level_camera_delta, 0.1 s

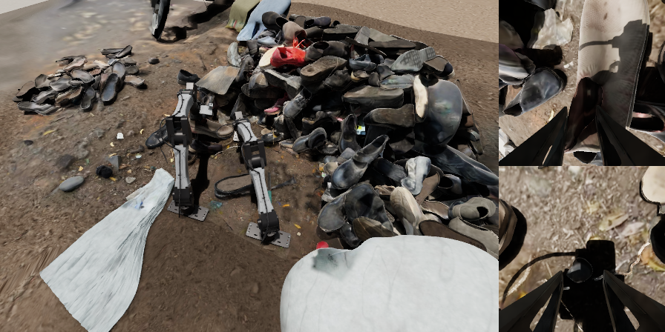R -36 985 993, 5 91 41, 98 2 -18, 57. L -302 868 1082, 5 91 41, 4 41 -91, 41. Camera 1008, 0 78 63, 100 0 0

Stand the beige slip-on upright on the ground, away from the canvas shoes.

R504523513502499497499 L506531515500499502499
